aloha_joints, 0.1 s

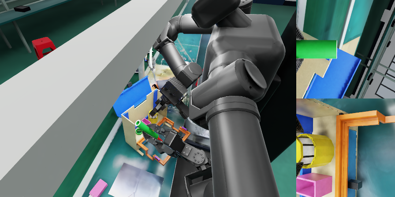R joints -83 -10 137 -135 59 70 93, 258 -15 116, 42 -12 -90, 29 96 1, 43. L joints 51 74 -41 -133 28 -49 39, 211 179 228, 91 -33 -24, -20 -88 42, 27. Camera 47 545 788, 29 -67 -69, -92 -40 0
[0.883, 1.289, -0.722, -2.313, 0.493, -0.859, 0.688, 0.25, -1.442, -0.171, 2.390, -2.350, 1.028, 1.220, 1.624, 0.40]

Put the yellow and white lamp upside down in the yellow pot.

[0.883, 1.289, -0.722, -2.313, 0.493, -0.859, 0.688, 0.13, -1.428, -0.170, 2.395, -2.333, 1.025, 1.214, 1.611, 0.28]
